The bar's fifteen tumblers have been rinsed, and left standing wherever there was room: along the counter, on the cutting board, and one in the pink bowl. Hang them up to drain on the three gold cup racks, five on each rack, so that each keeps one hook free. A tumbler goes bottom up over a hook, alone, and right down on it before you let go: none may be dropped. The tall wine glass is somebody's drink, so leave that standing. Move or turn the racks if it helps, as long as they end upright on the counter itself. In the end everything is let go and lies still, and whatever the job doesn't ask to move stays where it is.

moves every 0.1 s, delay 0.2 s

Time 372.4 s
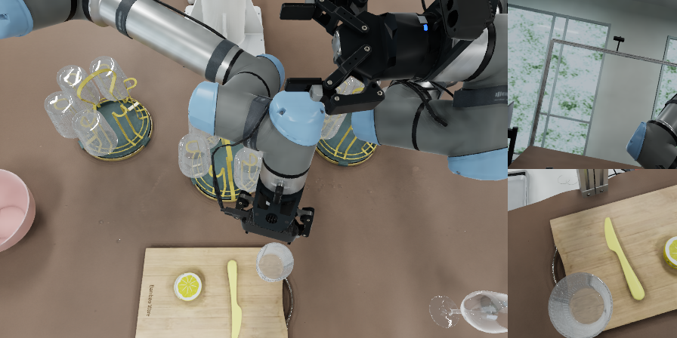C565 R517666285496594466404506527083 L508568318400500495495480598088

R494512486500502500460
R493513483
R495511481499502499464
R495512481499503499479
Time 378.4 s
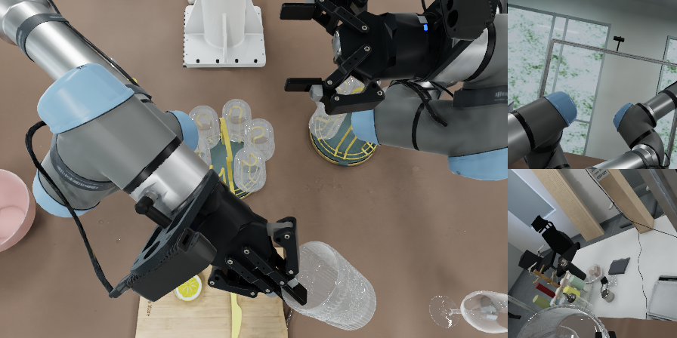C565 R517593254576538448438567459009 L508568318400500495495480598088

R451394543468476481492
R445398551467476482492
R441406557467477484492
R439416560468478485492
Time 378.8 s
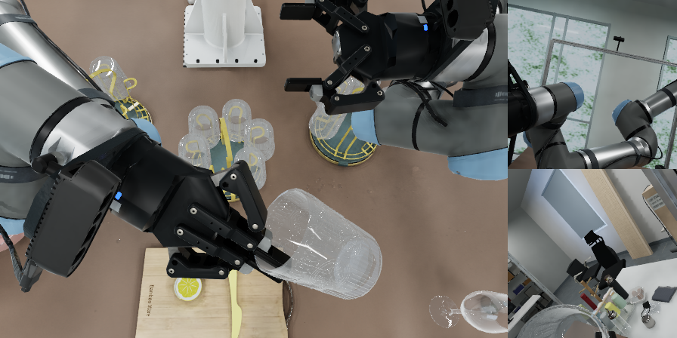C565 R508570261588515456457563436009 L508568318400500495495480598088

R438427561469479487492
R440438560471481489492
R443449556473483491492
R449459551476485492492
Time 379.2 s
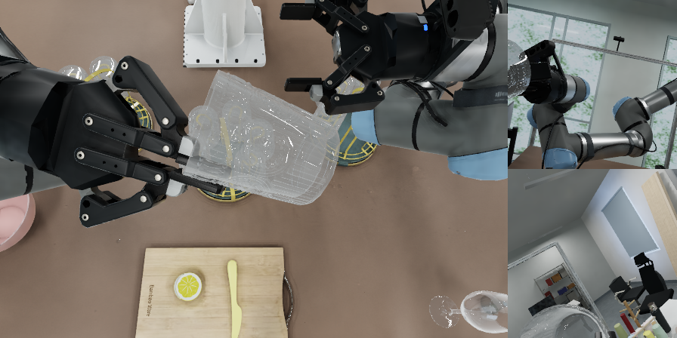C565 R493550275596494471478547415009 L508568318400500495495480598088

R456468544480487494492
R464476536484490495491
R474484526488493496491
R483490517493495498492
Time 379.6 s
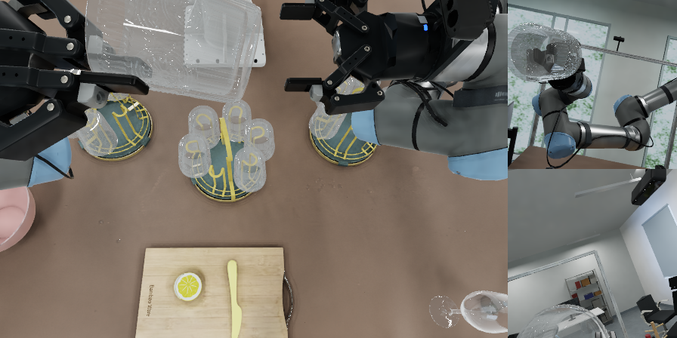C565 R481541287598483485491531405009 L508568318400500495495480598088

R491495510496497499492
R495498505
R498499502
hold
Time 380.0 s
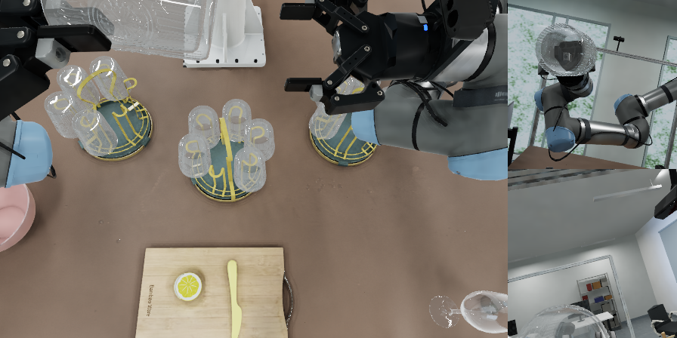C565 R478538291598481490495525403009 L508568318400500495495480598088

hold
hold
hold
hold
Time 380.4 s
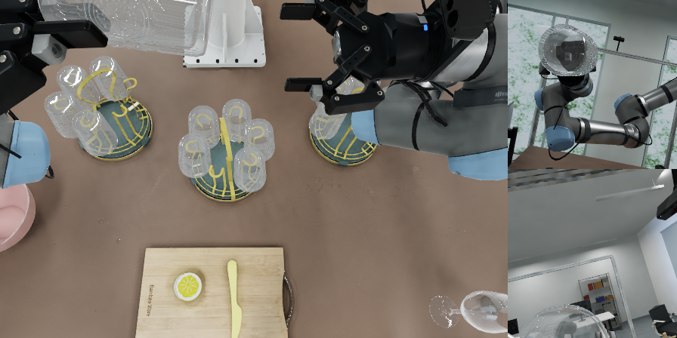C565 R477538291598481491496525403009 L508568318400500495495480598088

hold
R503507503498499499491
R510527511493496497491
R518554523488493494491
R526581537482490491491
R527597548479489488491
R524599554480489487491
R518583548483491488491
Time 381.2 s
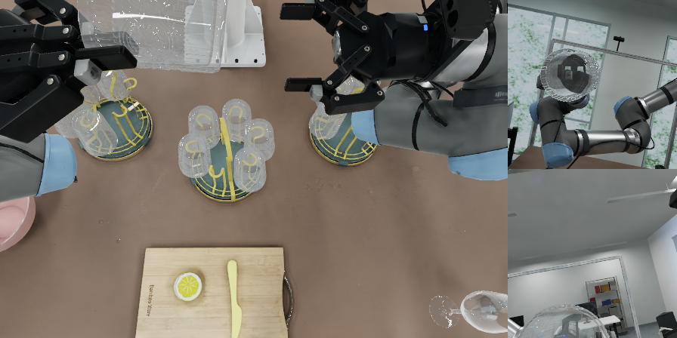C565 R481552297597475499503514401009 L508568318400500495495480598088

R512558536489494491492
R507535523493496494491
R504519513497498497491
R503509507
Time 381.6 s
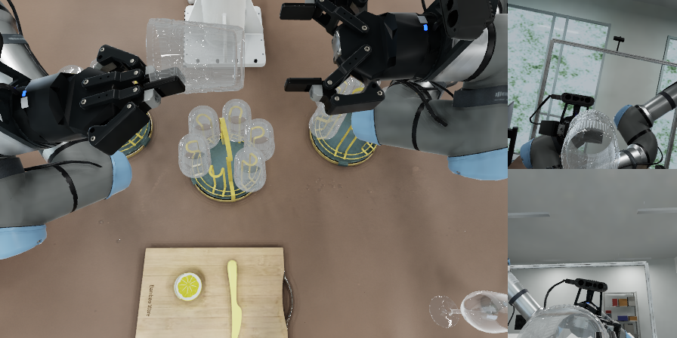C565 R485570307594467510510500401009 L508568318400500495495480598088

R502505504
R502503503
R502502502
hold
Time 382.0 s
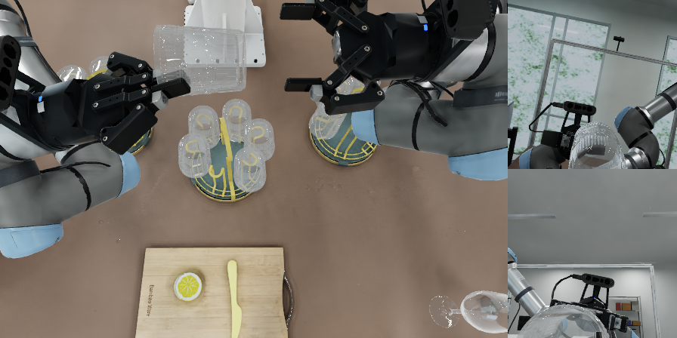C565 R485572309593466511511499401009 L508568318400500495495480598088

hold
hold
hold
hold
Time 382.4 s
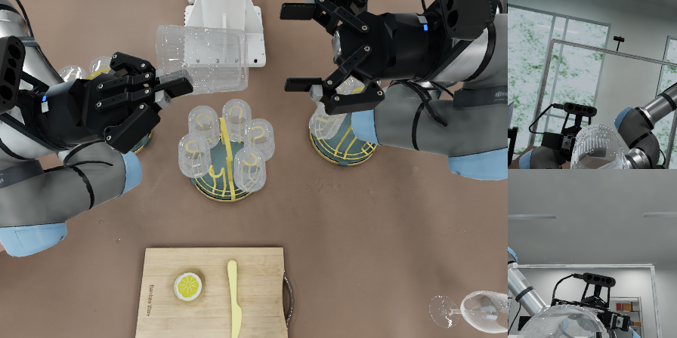C565 R486573309593466511511499401009 L508568318400500495495480598088

L495503500
L491507500
L486511499
L482514500
L480515500
L479515500
L480514500
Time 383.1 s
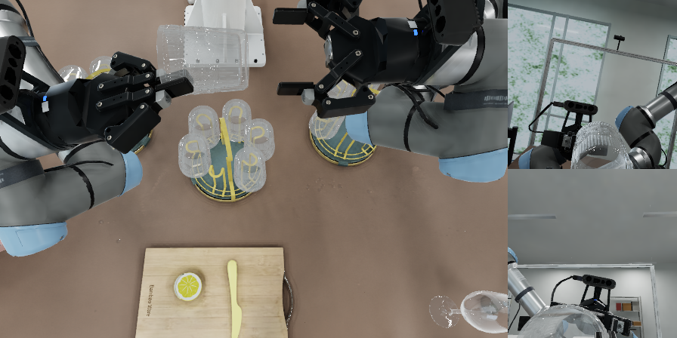C565 R486573309593466511511499401009 L505571318400500495495480598088

L479511500
L479507499
L480504499
L481503499
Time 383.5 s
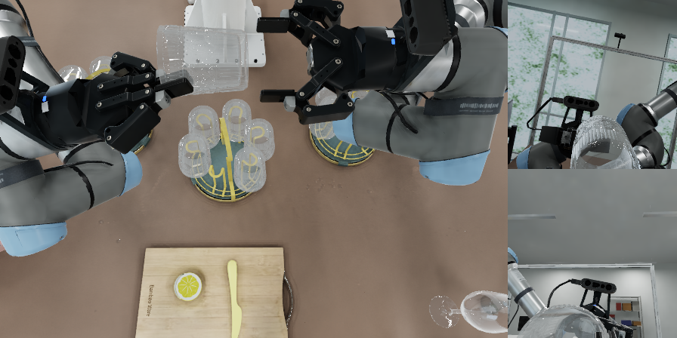C565 R486573309593466511511499401009 L501574318400500495495480598088

L484502500500500500460
L486501500500500500460
L490501500500500500460
L492501500
